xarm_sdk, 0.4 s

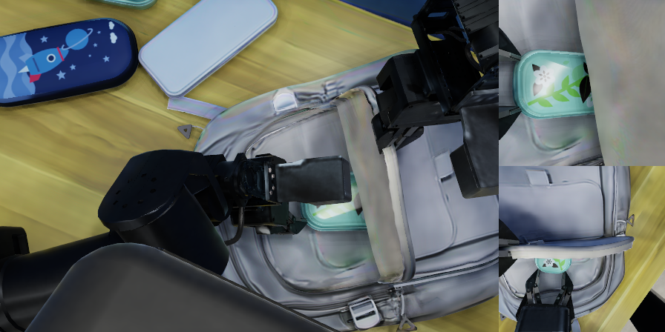R 353 -60 220, -32 6 -94, -54 81 23, 6. L 263 1 69, 21 -43 -88, -90 -44 0, 47. Camera 156 14 914, 15 7 -99, 43 -90 0
right.set_servo_cartesian([353.4, -60.5, 220.3, 166.2, -13.4, -143.2])
right.set_gripper_position(45)
left.set_servo_cartesian([263.4, 1.1, 69.3, 179.8, -28.4, -63.6])
left.set_gripper_position(375)

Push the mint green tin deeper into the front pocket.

right.set_servo_cartesian([353.4, -60.6, 220.2, 166.2, -13.4, -143.2])
right.set_gripper_position(0)
left.set_servo_cartesian([266.5, -3.8, 68.0, 180.0, -28.3, -63.6])
left.set_gripper_position(365)
